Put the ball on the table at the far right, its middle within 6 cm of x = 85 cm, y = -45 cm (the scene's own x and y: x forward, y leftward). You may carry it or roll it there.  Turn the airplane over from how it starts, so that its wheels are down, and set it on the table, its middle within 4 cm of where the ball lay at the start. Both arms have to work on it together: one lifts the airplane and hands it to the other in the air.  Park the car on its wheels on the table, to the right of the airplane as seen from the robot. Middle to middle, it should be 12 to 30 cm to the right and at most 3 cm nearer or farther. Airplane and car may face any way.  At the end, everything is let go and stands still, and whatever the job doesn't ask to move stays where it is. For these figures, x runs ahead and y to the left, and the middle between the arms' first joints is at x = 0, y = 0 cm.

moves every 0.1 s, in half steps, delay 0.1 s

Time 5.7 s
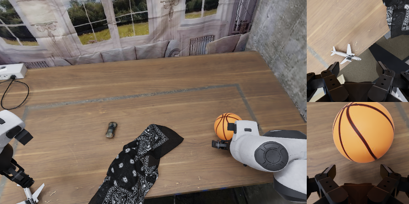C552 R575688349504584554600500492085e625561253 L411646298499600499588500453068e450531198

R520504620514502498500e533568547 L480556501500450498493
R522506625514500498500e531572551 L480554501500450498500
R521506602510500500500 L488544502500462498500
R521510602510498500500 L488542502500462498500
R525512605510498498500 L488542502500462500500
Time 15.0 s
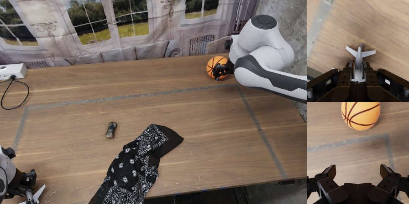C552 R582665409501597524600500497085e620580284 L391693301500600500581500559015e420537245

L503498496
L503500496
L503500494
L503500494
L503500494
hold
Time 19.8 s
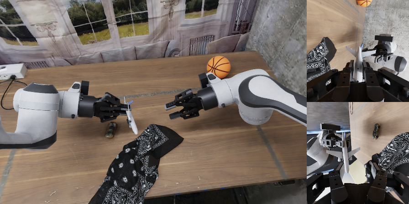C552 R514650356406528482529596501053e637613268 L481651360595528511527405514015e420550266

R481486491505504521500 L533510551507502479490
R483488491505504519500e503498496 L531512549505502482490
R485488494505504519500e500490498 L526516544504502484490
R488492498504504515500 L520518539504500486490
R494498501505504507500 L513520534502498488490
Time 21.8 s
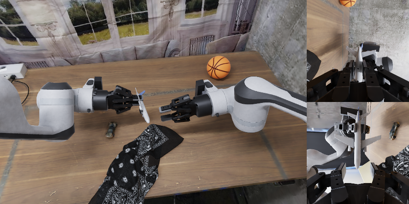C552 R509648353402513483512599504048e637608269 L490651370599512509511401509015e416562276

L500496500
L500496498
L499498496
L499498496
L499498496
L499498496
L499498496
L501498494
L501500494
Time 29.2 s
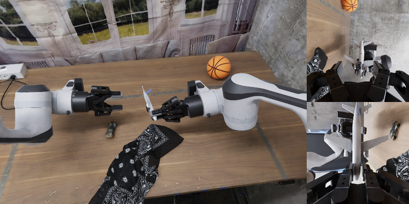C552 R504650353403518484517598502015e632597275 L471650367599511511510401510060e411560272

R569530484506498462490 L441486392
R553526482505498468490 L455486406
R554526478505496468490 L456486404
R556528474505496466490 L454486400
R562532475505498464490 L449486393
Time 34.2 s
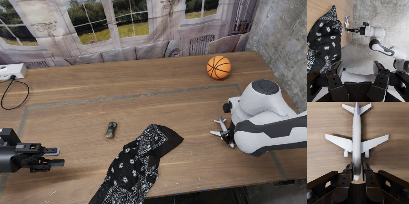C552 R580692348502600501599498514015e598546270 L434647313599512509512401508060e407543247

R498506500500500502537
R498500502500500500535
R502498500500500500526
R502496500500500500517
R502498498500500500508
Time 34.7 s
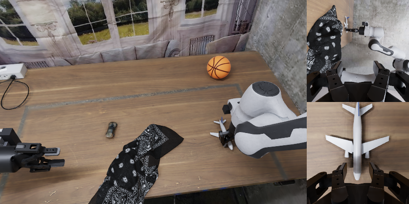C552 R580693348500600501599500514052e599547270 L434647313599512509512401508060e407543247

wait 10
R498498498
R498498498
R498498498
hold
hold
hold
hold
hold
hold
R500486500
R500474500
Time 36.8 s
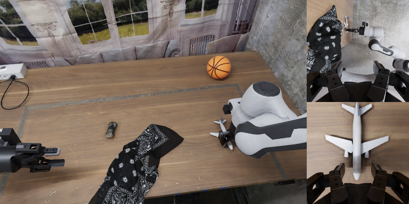C552 R580693348500600501599500514052e599546269 L434647313599512509512401509060e407543247

R496442499
R494418497
R468422499499502496500
R446438498497504493500
R440462495495504493500
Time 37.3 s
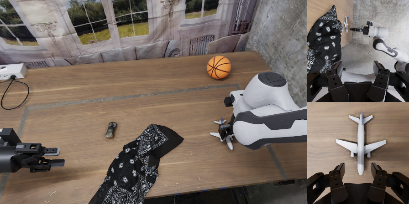C552 R576681350498600503599501513052e595542264 L434647313599512509512401509060e407543247

R426482497495504495500e473492506
R421494502497508495500e485502518
R410502507496510497500
R432504508496508497500
R429506512496508497500
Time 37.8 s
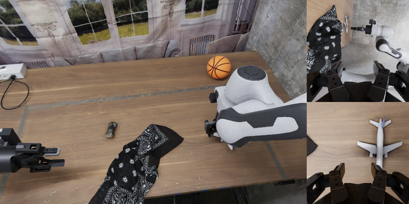C552 R561678349500600502599500512052e588540265 L434647313599512509512401509060e407543247

R425506517496508497500
R414506523498508500500
R432506522498506500500
R430508524498508500500
R427510525496508499500
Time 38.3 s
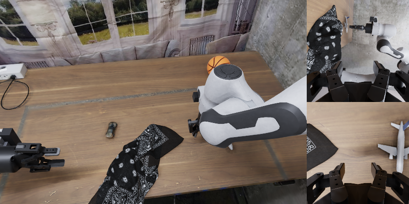C552 R547678350500600502600500510052e585540269 L434647313599512509512401509060e407543247

R415510528496510499500
R432510524496508499500
R428512524496508497504e508534552
R425512525498508498500e506538555
R413514527498510500500
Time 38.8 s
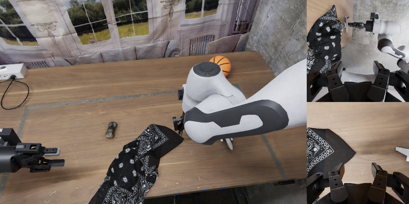C552 R534678352500600502600499507056e582543274 L434647313599512509512401509060e407543247

R430514524496508499500
R425514525496508499500
R423514527496508497500
R411514529498510498500
R429514526498508498500
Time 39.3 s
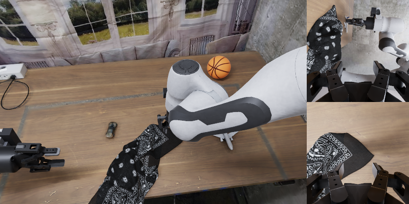C552 R519678354499600501600501504056e580546280 L434647313599512509512401509060e407543247

R425516525498508498500e487544557
R425516527498508498500
R413518529498510498500
R431518526496508497500
R425518527496508497500
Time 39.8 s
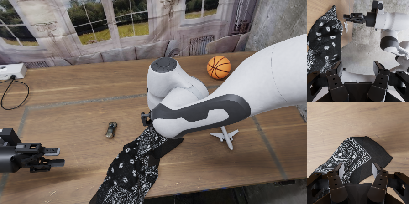C552 R505677356499600501600501502056e576550286 L434647313599512509512401509060e407543247

R421518529496510497500
R410518531498510498500e478566565
R429520528499510496500e489564561
R423522527498510498500
R419522528498510498500
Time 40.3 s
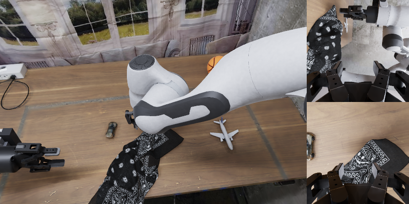C552 R491677357500600501600501500056e571556292 L434647313599512509512401509060e407543247

R406520530498510498500
R425518527498510498500e481576558
R421520527499510496505e479582560
R417522528498510498505
R408524531496512499500
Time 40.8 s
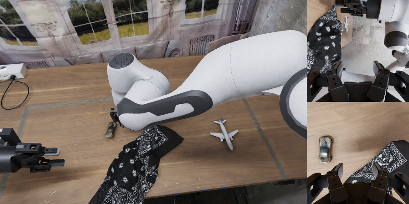C552 R478677359500600501600500497061e567563298 L434647313599512509512401509060e407543247

R423524527496510499500
R429524526498510498500e470588550
R440524525499510496500e477588547
R444524524499510496500
R446526522496510497500
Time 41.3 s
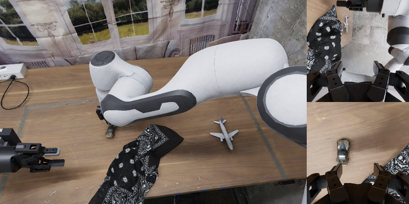C552 R466677361499600501600501496061e563572304 L434647313599512509512401509060e407543247

R454526521498510498500e479580535
R461524518498510498500e483576532
R471522516498510498500
R476524515498510500500
R478524515498508498500
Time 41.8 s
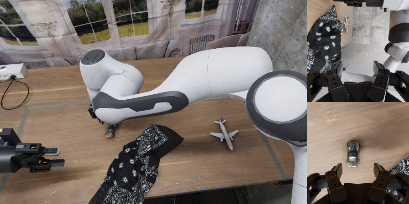C552 R460677363499600500600501494061e561579307 L434647313599512509512401509060e407543247

R476522513499508496500e487564522
R474520512499508496500e485568522
R474520510498508498500
R480524511498508498500
R490526511498508498500
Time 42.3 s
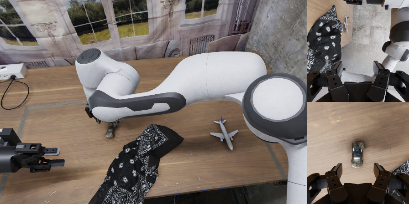C552 R457677363499600500600501494061e561584309 L434647313599512509512401509060e407543247

R495524509499508496500
R495522507499508496500
R495520507499508496500
R493518507498506498500
R493514505
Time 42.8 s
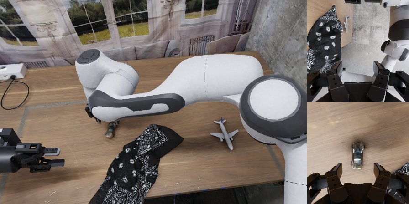C552 R457679364500600500600500492061e560587310 L434647313599512509512401509060e407543247

R495508503
hold
R500496500
R502494500
R502494498
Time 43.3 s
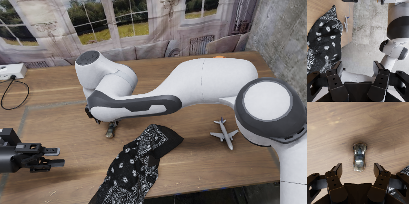C552 R455681365500600499600500490061e559589311 L434647313599512509512401509060e407543247

R502496498
R504498499
R504498499
R504498499
R504498499
R504498499
R504498499
R504498499
R504498499
R504500499
R504500499
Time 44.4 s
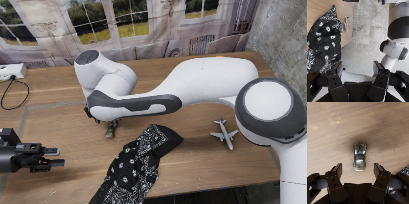C552 R455680365500600499600500491061e559589311 L434647313599512509512401509060e407543247

R504502499
R504502501
hold
hold
hold
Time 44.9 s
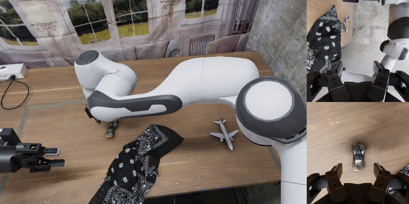C552 R456680365500600500600499491061e559589311 L434647313599512509512401509060e407543247

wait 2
R498510500
R498522500500502500500
R500548500500504500500
R500570502502508502500e504558513
R493576503502508502500e504568515
R486576502499506506500
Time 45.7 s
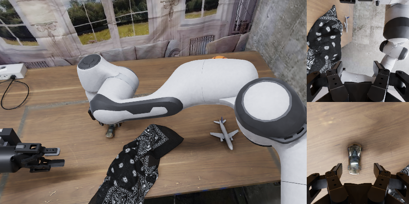C552 R459686365503600501599497489061e560591311 L434647313599512509512401509060e407543247

R482564499497504508493
R481552503497504508493
R482532509499504508500e503556509
R482520511501504506500e503546507
R482512511501506506500
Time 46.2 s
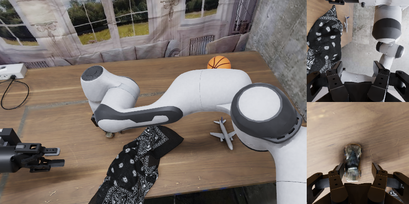C552 R459694364503600500599497489054e560597312 L434647313599512509512401509060e407543247

R483510508499506506500
R485508508497504506500
R487506506497504504500
R489508504497504504460
R493508503498502502460
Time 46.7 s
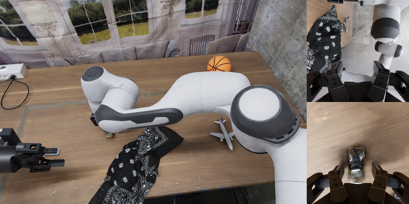C552 R457695365501600501599499488050e560600313 L434647313599512509512401509060e407543247

R496506499498502502460
R498502500498500500460
R500500498500500500467
R502500498500498498467
R502500498500498498467
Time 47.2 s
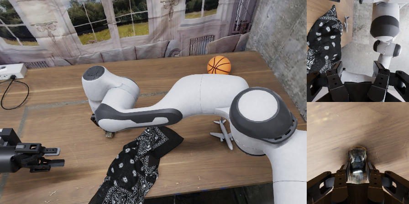C552 R457696365500600499599500487033e560602313 L434647313599512509512401509060e407543247

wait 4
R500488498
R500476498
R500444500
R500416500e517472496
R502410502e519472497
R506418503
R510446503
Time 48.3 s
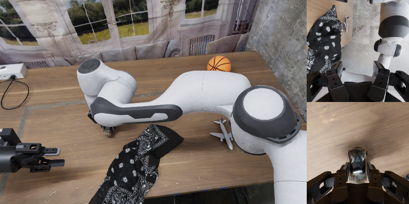C552 R455685365501600499599499487032e561600313 L434647313599512509512401509060e407543247

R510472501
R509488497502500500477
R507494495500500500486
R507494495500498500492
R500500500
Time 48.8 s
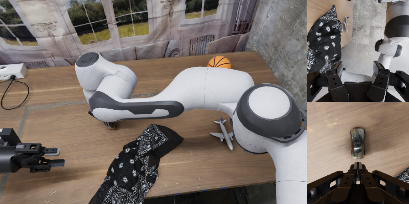C552 R456683365501600499599499487001e561599313 L434647313599512509512401509060e407543247

hold
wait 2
R500502510500500500540
R501504520500500500540
R503506533500502500540
R504506543500502502540
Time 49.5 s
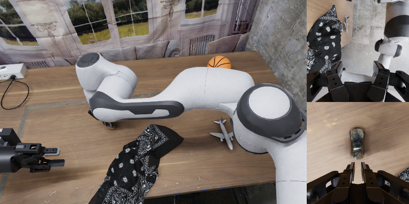C552 R457683366501600499599499487023e561599313 L434647313599512509512401509060e407543247

R499508546500502502539
R495512548500502502530
R490522541500502502521e475534502
R487532534499502504512e475540502
R485544522
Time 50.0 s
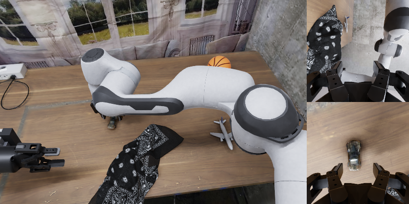C552 R459684373502600501599499486062e560601313 L434647313599512509512401509060e407543247

R485552516
R486548512
R484544512
R482536511
R482530513
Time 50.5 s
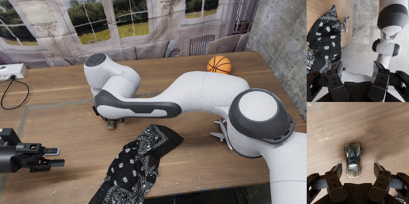C552 R459691373502600499599498486062e559605313 L434647313599512509512401509060e407543247

R482526513
R483526516501500504494
R483526516501500504494
R483528516
R482524513
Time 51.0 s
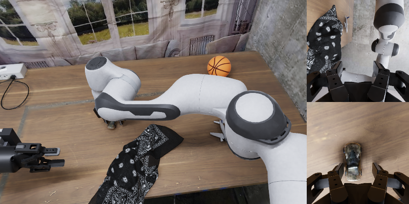C552 R459695373502600498599497486056e558606313 L434647313599512509512401509060e407543247

R482518513
R482514513
R483510516
R483508516503500505500
R486508512
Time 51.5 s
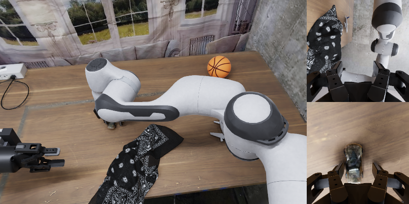C552 R458696374501600499599498486056e558608313 L434647313599512509512401509060e407543247

R491508507
R493506503
R498502502500500500460
R500498500500500500460
R504498501500500500460
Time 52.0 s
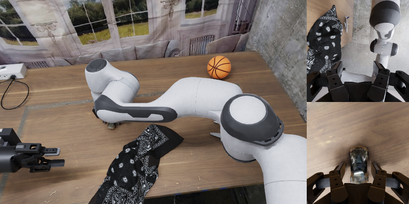C552 R456697375500600500599500486042e556609313 L434647313599512509512401509060e407543247

R506500499500500498460
R507504497500500498467
R507504497500500498467
R507504497500500498467
R507504495
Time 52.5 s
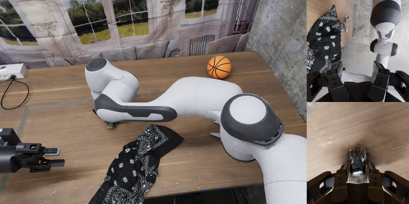C552 R456696376500600500599500486033e557608313 L434647313599512509512401509060e407543247

R507504495
R507504495
R507504495
R507504495
R507504495
R507504495
R507504495
R507504495
R507504495
R507504495
R507504495
R507490495
R507476495
R509446495
R513416496
R539396494
R566386490
R591400483
R607420478
R612438470
